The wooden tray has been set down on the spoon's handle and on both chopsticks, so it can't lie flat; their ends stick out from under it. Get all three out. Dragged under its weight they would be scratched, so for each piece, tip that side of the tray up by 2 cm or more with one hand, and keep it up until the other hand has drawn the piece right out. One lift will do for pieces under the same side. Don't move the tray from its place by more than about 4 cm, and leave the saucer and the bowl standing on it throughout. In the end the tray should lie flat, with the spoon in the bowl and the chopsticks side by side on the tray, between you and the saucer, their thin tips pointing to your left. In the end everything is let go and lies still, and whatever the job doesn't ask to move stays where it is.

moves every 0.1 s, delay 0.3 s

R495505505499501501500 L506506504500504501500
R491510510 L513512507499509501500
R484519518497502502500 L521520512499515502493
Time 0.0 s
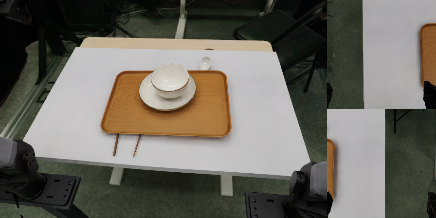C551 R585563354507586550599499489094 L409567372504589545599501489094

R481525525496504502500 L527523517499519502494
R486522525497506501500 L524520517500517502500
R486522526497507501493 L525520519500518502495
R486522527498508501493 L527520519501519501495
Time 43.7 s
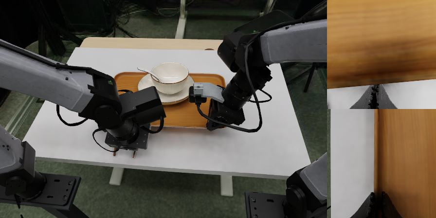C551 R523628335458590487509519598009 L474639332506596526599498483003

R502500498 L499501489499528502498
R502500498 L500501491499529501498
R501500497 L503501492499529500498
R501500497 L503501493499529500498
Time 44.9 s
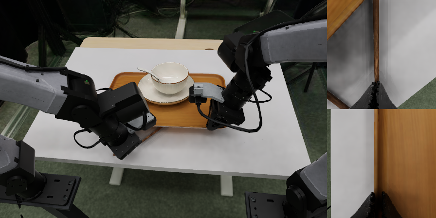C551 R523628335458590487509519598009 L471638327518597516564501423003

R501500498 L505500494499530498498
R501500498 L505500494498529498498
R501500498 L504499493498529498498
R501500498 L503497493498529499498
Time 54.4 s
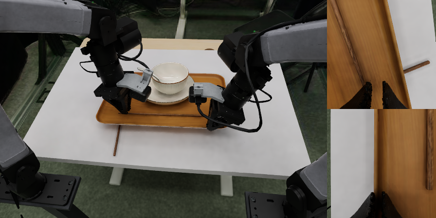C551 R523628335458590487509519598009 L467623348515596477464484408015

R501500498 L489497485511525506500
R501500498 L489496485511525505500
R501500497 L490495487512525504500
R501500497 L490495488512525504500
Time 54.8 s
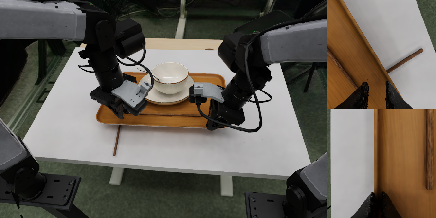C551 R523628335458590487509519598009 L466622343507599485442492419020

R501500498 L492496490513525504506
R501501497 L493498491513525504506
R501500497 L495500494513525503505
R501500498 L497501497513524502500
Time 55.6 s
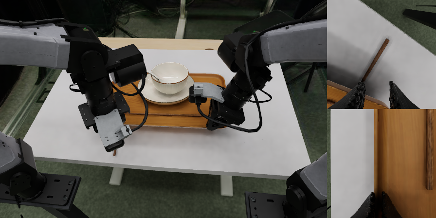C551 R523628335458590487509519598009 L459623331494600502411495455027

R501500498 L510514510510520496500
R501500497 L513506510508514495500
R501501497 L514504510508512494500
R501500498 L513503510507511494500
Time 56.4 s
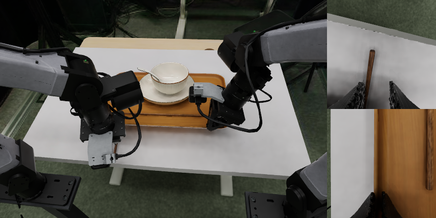C551 R523628335458590487509519598009 L457634330494599512401496485028

R501500498 L510504507506509496500
R501500498 L510501507506507496500
R501500498 L510498507505505496500
R501500497 L511496507505503496500
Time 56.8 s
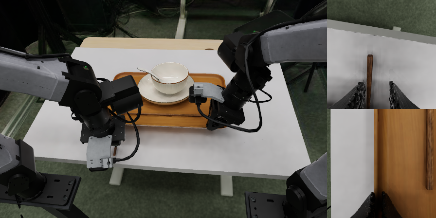C551 R523628335458590487509519598009 L457637331495599514400496493028

R501501497 L510495506504503497500
R501500498 L508495506504502497500
R501501497 L508495506504502497500
R501500498 L508496505504502497500
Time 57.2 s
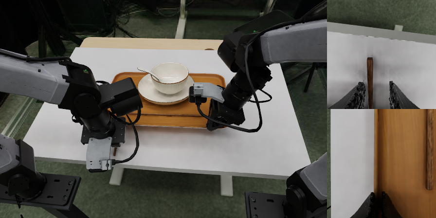C551 R523628335458590487509519598009 L457638331497599515400497496028

R501500498 L507496504503501498500
R501500498 L505497503
R501500497 L503497502
R501500498 L503497502
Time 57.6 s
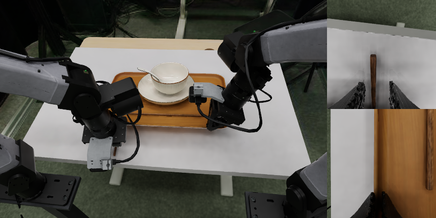C551 R523628335458590487509519598009 L458637332498598517400498498028

R501500498 L503497501
R501500498 L503498501
R501500497 L503498501
R501500497 L502498501
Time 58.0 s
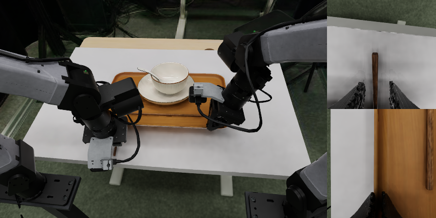C551 R523628335458590487509519598009 L459637332498598519400499498028

R501500497 L501499500
R501500497
R501500498
R501500497
R501501497
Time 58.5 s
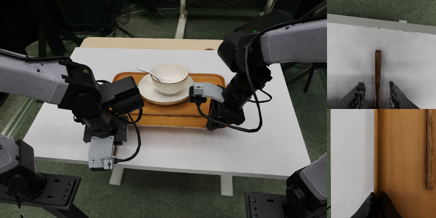C551 R523628335458590487509519598009 L459637332499598519400499498028

R501500498
R501500498
R501500498
R501500497
R501500497
R501500498 L500503500
R501500498 L500506500
R501500498 L500507500
R501500497 L500510500
R501500498 L498513499
R501500497 L496514498
R501500497 L494518497499500503500
R501500497 L492521496498500504500
R501501498 L491520496498500504500
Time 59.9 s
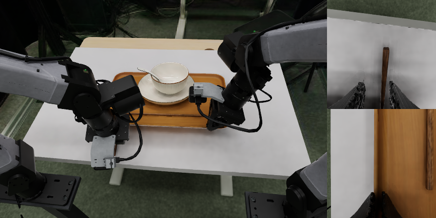C551 R523628335458590487509519598009 L461636333502598520400502498028

R501500498 L491520497498500504500
R501500497 L492520497498500503500
R501501497 L491520496498500504500
R501501497 L490520496498500504500
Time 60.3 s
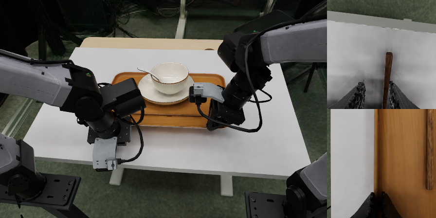C551 R523628335458590487509519598009 L462639333502598520400503498028

R501500498 L490520496498500504500
R501500498 L500500500500500500500
R501501498
R501500498 L500500500
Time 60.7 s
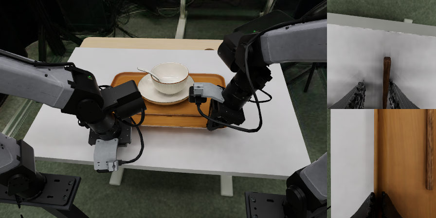C551 R523628335458590487509519598009 L462640333502598520400503498028

R501500498
R501500497 L496499500500500501495
R501500497 L492499500499500503495
R501500497 L492499500499500503475
R501500498 L492501500499500504477
R501500498 L492501499499500504493
R501500498 L492501499499500503500
R501501497 L492501500499500503500
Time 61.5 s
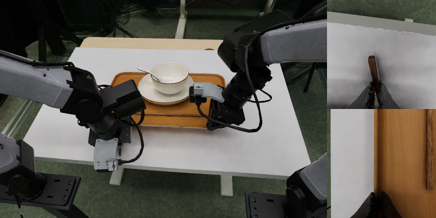C551 R523628335458590487509519598009 L462640333503598521400503498006

R501500497 L492501500499500504500
R501501497 L493499497499500503497
R501500498 L494498495
R501500498 L497497492499492502497
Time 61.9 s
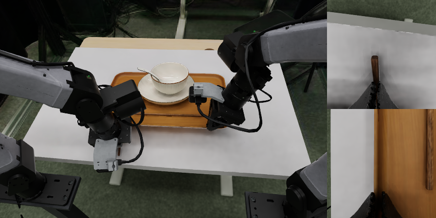C551 R523628335458590487509519598009 L461640333503598521400503498005

R501500497 L498497489499484501497
R501500497 L501497489500478501497
R501501497 L500499490500474501497
R501500498 L498502493499471502497
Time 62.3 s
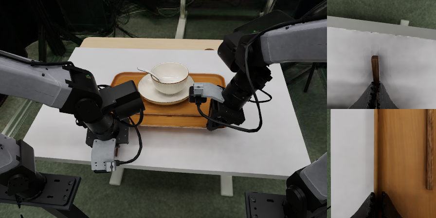C551 R523628335458590487509519598009 L460639332500598520400501496005

R501500498 L496504494499470502497
R501500498 L495504495499470503497
R501500497 L496504495499471502497
R501500497 L497504495499471502497
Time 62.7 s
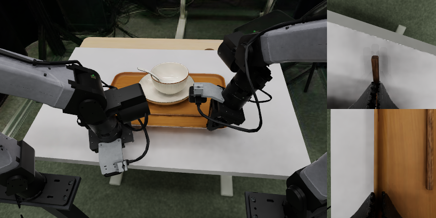C551 R523628335458590487509519598009 L462637330497598520403503474005

R501501497 L497504495499471502497
R501500497 L498504494499471503497
R501501498 L498504494498470503497
R501500498 L498504493498470503497
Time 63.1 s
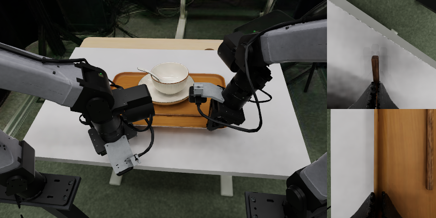C551 R523628335458590487509519598009 L462637329493598518414503449005

R501500498 L498504493498470502497
R501500498 L497504493498471502497
R501500498 L497505492497471502497
R501500498 L499504491496470502497
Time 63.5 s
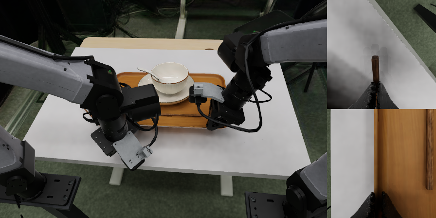C551 R523628335458590487509519598009 L463637329488598516430503428005

R501500497 L500502491495470502497
R501505497501500499492 L503497492495470502497
R501509496503500499492 L504492492495470502497
R501514495506500499492 L504489493495469502497
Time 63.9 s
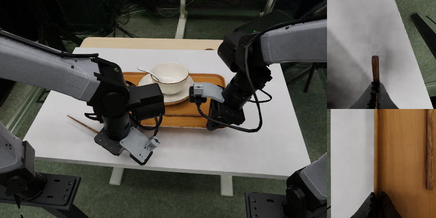C551 R523628335458590487509519598009 L464636329485598514451505413005

R500517495507500499492 L503489493495469503497
R499513498506501499492 L499495493495476504497
R498513500506501499492 L495501492495484504497
R498513500506501499492 L492505492494490504497
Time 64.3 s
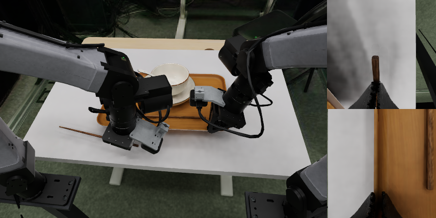C551 R524630334458590490509515598009 L468631329485598510474506404005

R498513500506501499492 L493506493495493504497
R498512501506501499492 L494506494495494503497
R498511501506501499492 L495507494495495503497
R498511501506501499492 L496506495496497502496
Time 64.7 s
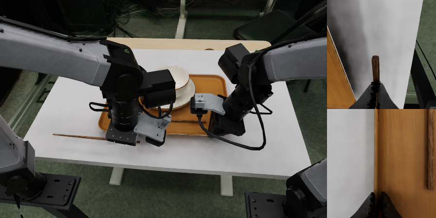C551 R524634333458591495508510599009 L468629329483598507487505401005

R498510502505501499492 L498504497497498502496
R498509502505501499492 L498502498
R499507502504501499492 L498501499
R499505502503501499492
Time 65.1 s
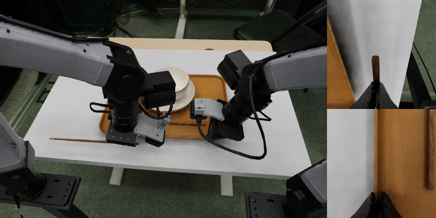C551 R524637333459591499509505599009 L467630328481598504491502400005

R499503502
R499503502
R499503502
R499503503
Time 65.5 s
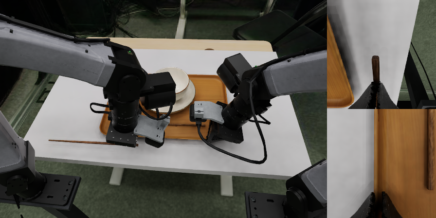C551 R524638333459591501509503600009 L467631327480598502492500400005

R499502503
R499501503
R499501503
R500501503
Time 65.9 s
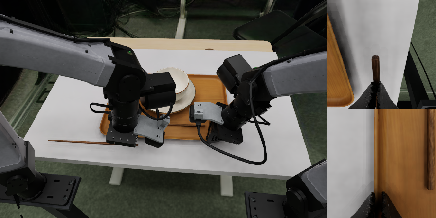C551 R524639332459591501509503600009 L467631327480598502492500400005

R500500503
R500500503
R500500503
R500500503
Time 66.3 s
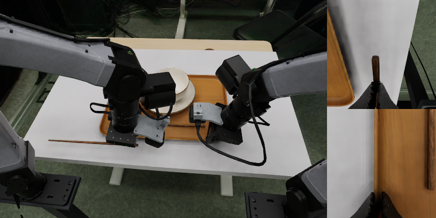C551 R524639332459591501509503600009 L467631327480598502492500400005

R500500503
R500500503
R500500503
R500500503
R500500503
R500500503
R500500503
R500500503
R500500503
R500500503
R500500503
R499499503501500500522
R499499502501500500522
R499498503502499501516
R498498509506499501500
R498498510506498500500
R498498509506498500500
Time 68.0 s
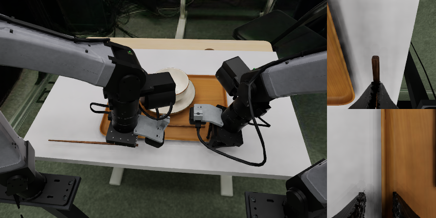C551 R524639330460591498511507599029 L467631327480598502492500400005

R503487509506498500500
R508476509506498500500
R517466509506499500505
R523456512507498500505
R523454514509497501500
R527458515510495500509 L507500502
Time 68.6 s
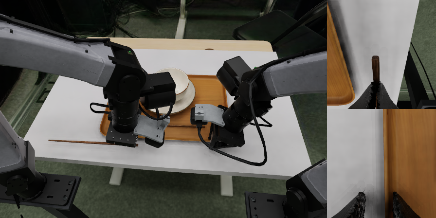C551 R526638329461592496513509599030 L467631327480598502492500400005

R532464513509495499509 L513500504
R536467513509495498505 L519500506
R536466514509495498510 L525501508
R537466514510494497509 L530502509
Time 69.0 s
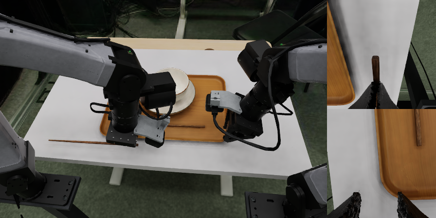C551 R535628331463593498519510598040 L468631327480598502492500400005

R537466514510494497505 L533502510
R539467513510494496509 L534502510
R539468513509494496509 L533501509
R540470512509493495505 L532501508
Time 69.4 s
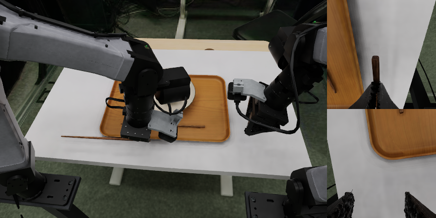C551 R548622333465594498525511596052 L476631331481598502492501400005

R540472512508493495510 L531501508500499502496
R541473511507494494509 L530502507
R541473511506494494505 L530503507
R528479509506493495500 L532505507499499503496
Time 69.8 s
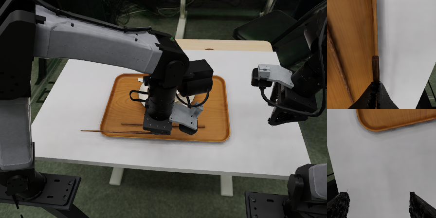C551 R561614335468595502529508595063 L488630336482598503492501400005

R516486506506492496500 L532506507499499503497
R506491504506491497500 L526507505499499503496
R505491506507492498500 L519509502499499503496
R505491508507493497500 L513511499498499504497
